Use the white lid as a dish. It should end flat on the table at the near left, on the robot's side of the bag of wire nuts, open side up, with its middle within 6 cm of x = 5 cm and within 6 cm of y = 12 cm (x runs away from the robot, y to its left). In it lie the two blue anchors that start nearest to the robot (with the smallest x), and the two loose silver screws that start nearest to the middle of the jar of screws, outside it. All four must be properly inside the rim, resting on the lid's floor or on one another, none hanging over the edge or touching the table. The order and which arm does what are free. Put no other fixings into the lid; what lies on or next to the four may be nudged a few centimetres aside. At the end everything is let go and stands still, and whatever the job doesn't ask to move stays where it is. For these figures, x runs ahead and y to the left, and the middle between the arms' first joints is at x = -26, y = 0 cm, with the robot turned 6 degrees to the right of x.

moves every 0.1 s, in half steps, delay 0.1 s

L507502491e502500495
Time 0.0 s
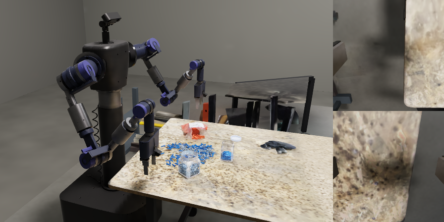C520 R478692579500600501468500405089e422677590 L558691800500600500463500407090e508678824

R500504504 L523514464497496499500e506498481
R500504504 L547524430496494495500e509494467
L565530399495492493500e516488451
L580536375495490491500e520484439
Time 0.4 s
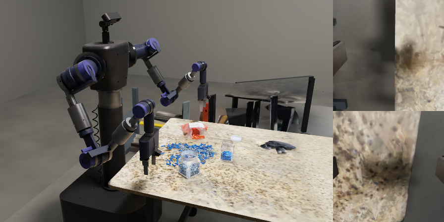C520 R478692579500600500468500405089e422677590 L566695790504600498466500406090e510677820

L588540357493490488500e523478430
L593542347494492483500e522474426
L589538342495494481500e523468423
L585534343495494481500e520464422
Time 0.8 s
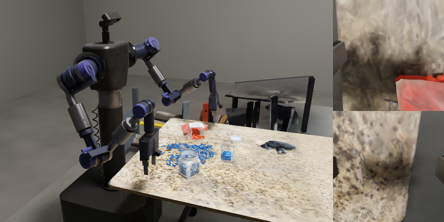C520 R478692579500600500468500405089e422677590 L586703759516599494474498404090e515672807

L578526352497496480500e519462425
L567522364496498478500e516462432
L556516381497500480500e510466441
L543510403496502484500e509468448
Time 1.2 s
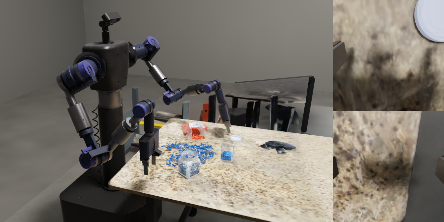C520 R478692579500600500468500405089e422677590 L603708729533594491476499403090e519665792

L529504428498502488500e505476462
L513504459500500494500e502486478
L503502484e498494490
L497502497
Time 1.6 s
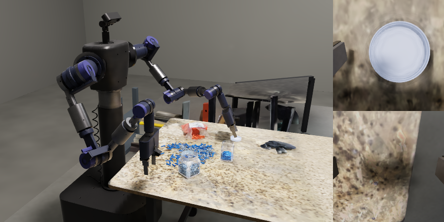C520 R478692579500600500468500405089e422677590 L609709716540591489476499403090e520661785

L496504500
L496504500
L496504500
L494504500
L496502501
L497502499
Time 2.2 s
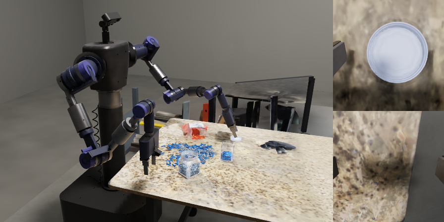C520 R478692579500600501468500405089e422677590 L609709715540591489476500403090e520660785

L499502498
hold
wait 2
L498516501e496504501
L493542498e491510503
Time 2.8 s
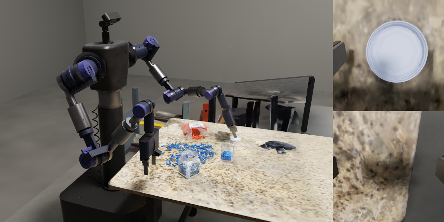C520 R478692579500600501468500405089e422677590 L609709715540591490476500403090e520660785

L491548499e491510503
L496524500e496502500
L498506501
hold
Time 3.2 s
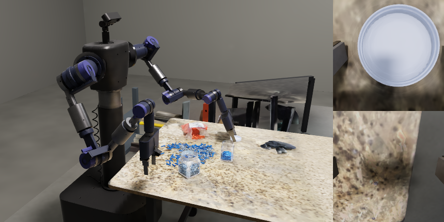C520 R478692579500600501468500405089e422677590 L608716716540591490476500403090e518662786

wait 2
L500500500501500502495
L500500500501500502495
L502500499500500500491
L500500500500500500491
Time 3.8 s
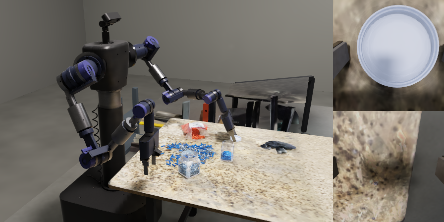C520 R478692579500600501468500405089e422677590 L608716715540591490476500403083e518662785

L500500500501500502491
L500500500500500500491
L500500500500500500491
L500500500500500500491
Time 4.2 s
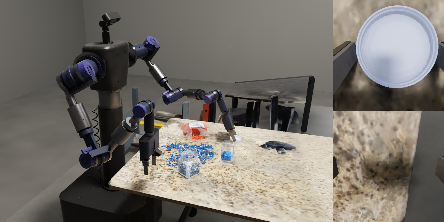C520 R478692579500600501468500405089e422677590 L608716715540591490476500403070e519662785

L502498499500500500491
L500500500500500500495
L500500500500500500495
L500500500500500500495
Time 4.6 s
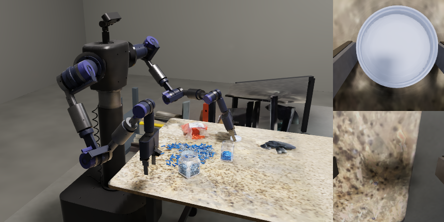C520 R478692579500600501468500405089e422677590 L608716715540591490476500403069e519662785

L500500500500500500506
L500488500
L500476500
L500474500
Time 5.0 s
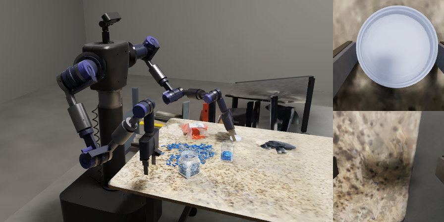C520 R478692579500600501468500405089e422677590 L608715716539591490476500403069e519661785

L500472500
L500484500
hold
Le507498508
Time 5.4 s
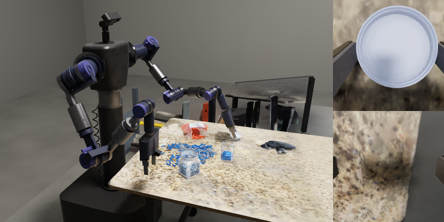C520 R478692579500600501468500405089e422677590 L608710715540591490476500403069e520661785

Le509498507
hold
hold
hold
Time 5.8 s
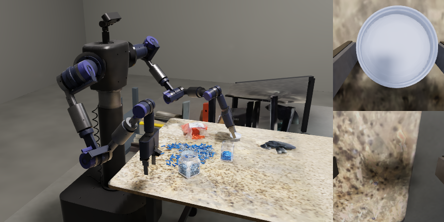C520 R478692579500600501468500405089e422677590 L608711715539592490475500403069e520661785

L493496498e501500502
L474488499504500499500e492506501
L449478500508500497500e480514499
L423468500509498497500e470522498
L399458503509496495500e461526499
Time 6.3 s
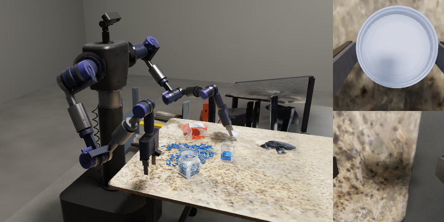C520 R478692579500600501468500405089e422677590 L600707715540591494476504403069e517663785

L381450507509496495500e453530500
L366444513506496493500e449530500
L356442521504494494500e445532501
L354448532503492497500e444528499
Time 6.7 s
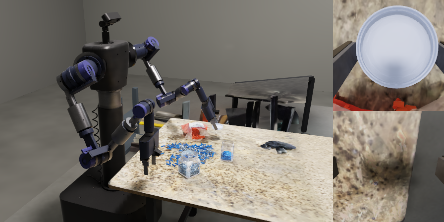C520 R478692579500600501468500405089e422677590 L574695718545589500481510402069e507669785

L358448542499490498500e443526502
L368454546497490499500e448524502
L383460547496490501500e452520503
L401470545497492503500e460514502
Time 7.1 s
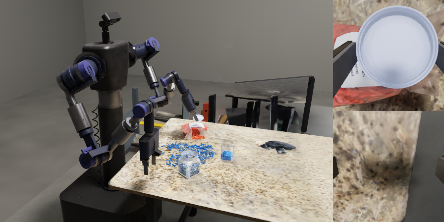C520 R478692579500600501468500405089e422677590 L545684727546589503489509401069e496674785

L428478535496494501500e470512505
L457490522e482508502
L484498508e494504502
hold
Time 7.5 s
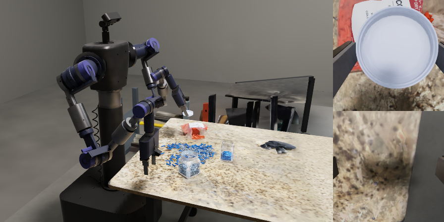C520 R478692579500600501468500405089e422677590 L532680734545589503493507401069e490676785

hold
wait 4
L488520496498498501500e487508511
L455570489496494501500e452528537
L414620487494490502500e413544564
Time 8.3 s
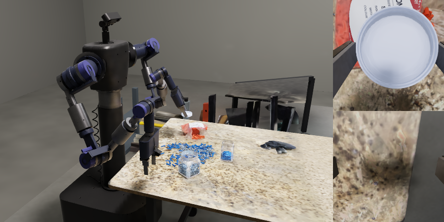C520 R478692579500600501468500405089e422677590 L528683733544590503494506400069e487677788

L378644487493490505500e391544581
L370632495492492507500e396534577
L406584500495496504500e430518553
L458534503e470506522
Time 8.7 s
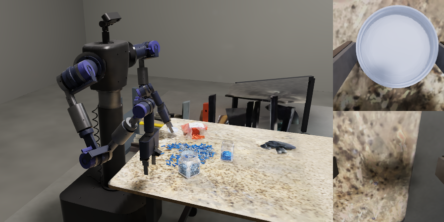C520 R478692579500600501468500405089e422677590 L505709730542591500501500400069e469685800

L492508501
hold
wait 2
L498508501499500503500e498502505
L497526503e495504515
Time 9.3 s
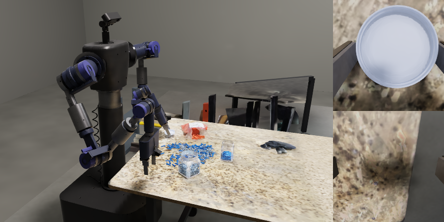C520 R478692579500600501468500405089e422677590 L502712730541591500501499400069e465685803

L496530506501500504500e495504515
L497516503e498502505
hold
hold
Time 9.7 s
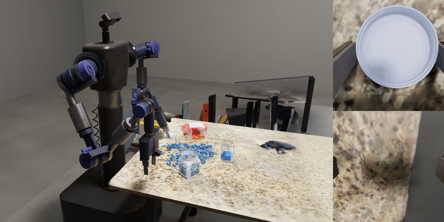C520 R478692579500600501468500405089e422677590 L502716730540592500501500400069e464686805

hold
hold
R502498506500500500460 L500500500500500500517
R502498512500500500460 L500500500500500500517
R502498510500500500460 L500500500500500500505
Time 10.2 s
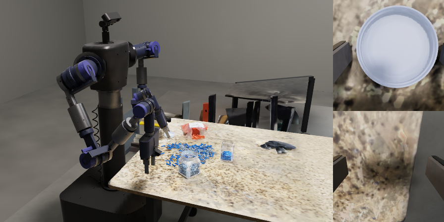C520 R478692580500600501468501405063e422677590 L502716730540592500501500400083e465686805

R503498509500500500460 Le529500504
R503498509500500500474 Le536500504
R502496510500500500492e498498490
R501496508e497496486
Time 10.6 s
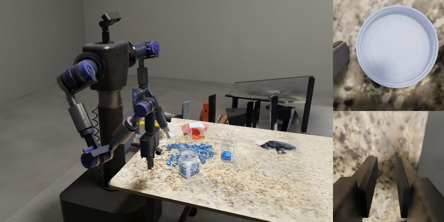C520 R479692582500600501468501405016e423678591 L502716730539592500502500400086e468686805

R502498506 L500498500
R501500504 L500494500e532498499
L500492500e533498498
R501500502 L503494501
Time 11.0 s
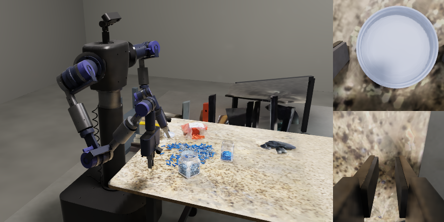C520 R479691583500600500468500405014e423677590 L502716730539592501502500400086e470686805

R501500504 L500494500
R500498504e496496484 L498494501
Re496496482 L500496500
R501500502 L500496500e525496499
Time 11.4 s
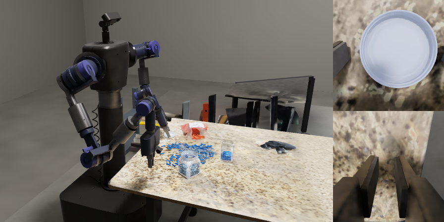C520 R479691584500600501468500405014e422677589 L502715731539592501502500400086e472685805

L500494500e529496498
R501500502 L500494500
R501498502 L500494500
R501498502e496496484 L501496502
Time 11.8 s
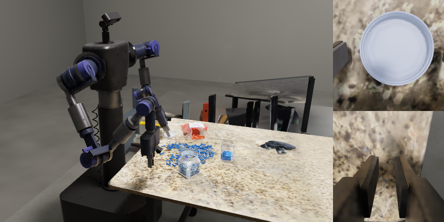C520 R479691584500600500468500405014e422677588 L502714730539592501502500400086e475685804

R501500504e496496482 L501496502
L500494500e521496499
L500496500e523496498
hold
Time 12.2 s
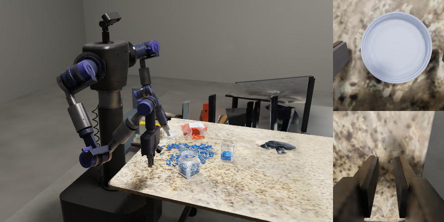C520 R479691585499600500468500405014e422676586 L502713730539592500502500400086e476685804

hold
hold
hold
hold
hold
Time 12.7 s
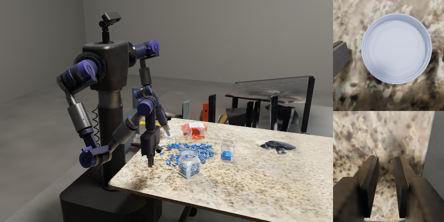C520 R479691585500600500468500405014e422676586 L502713730539592501502500400086e478684804

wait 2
L514492503e504500500
L550474516e518498502
L593452532501500497500e535496502
L622434549e545492501
